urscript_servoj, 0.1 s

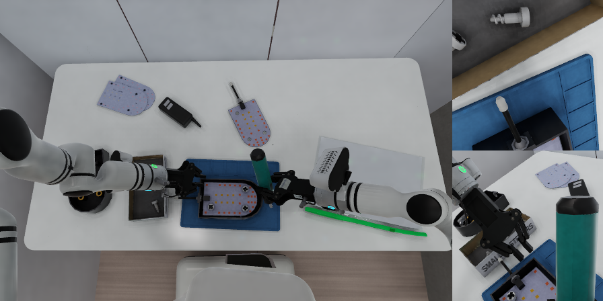R joints 15 78 -129 -98 103 38 -42, 282 -71 145, 21 75 -63, 79 -51 -35, 32. L joints -86 -80 44 -90 92 35 -152, 301 97 85, 11 -57 -82, 92 -24 30, 16. Camera 157 -2 852, 28 4 -96, 2 -100 -3
servoj([0.2540, 1.3670, -2.2535, -1.7121, 1.7949, 0.6571, -0.7309]) # right
rq_move(124) # right
servoj([-1.4966, -1.3978, 0.7756, -1.5690, 1.6023, 0.6139, -2.6613]) # left
rq_move(188) # left

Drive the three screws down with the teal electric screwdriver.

servoj([0.1368, 1.4704, -2.1780, -1.6700, 1.8923, 0.6802, -1.0481]) # right
rq_move(255) # right
servoj([-1.4672, -1.3733, 0.7365, -1.5551, 1.6635, 0.5909, -2.2625]) # left
rq_move(190) # left
